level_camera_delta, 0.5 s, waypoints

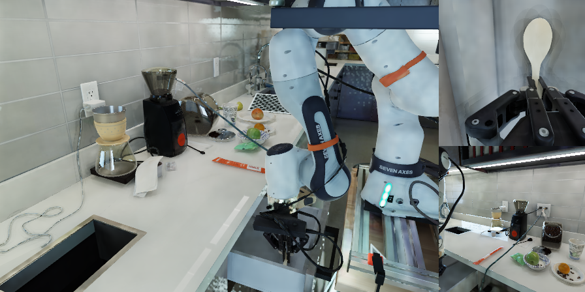R 200 637 719, 12 99 -6, -90 14 42, 9. Camera 491, 0 36 93, 100 0 0

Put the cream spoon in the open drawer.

R500496500500500500514
